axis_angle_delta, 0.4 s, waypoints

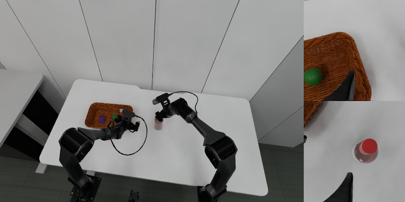R 371 -65 217, 30 20 -93, 55 -83 0, 70. L 362 123 138, 69 -26 -67, -33 -94 3, 87. Camera -122 -8 1079, 56 2 -83, 6 -100 2

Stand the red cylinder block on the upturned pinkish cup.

right position: 0.1 -0.3 0.2; rotation: 0.26 -0.39 -0.88 0.8; gripper: 7.0
left position: 0.0 -0.1 -0.1; rotation: 0.00 -1.00 -0.04 0.3; gripper: 8.8
